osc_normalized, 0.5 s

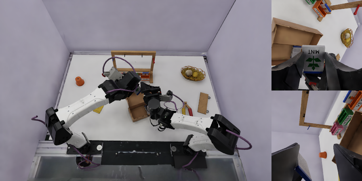R 299 -43 220, 99 8 -13, -11 -25 -96, 68. L 291 26 252, 74 -9 -67, 49 -62 62, 43. Camera -149 10 974, 50 0 -87, 1 -100 1

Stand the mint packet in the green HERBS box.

[-0.011, 0.083, 0.003, 0.105, 0.000, -0.055, -0.51, 0.198, 0.038, -0.068, -0.425, -0.343, 0.213, 0.30]
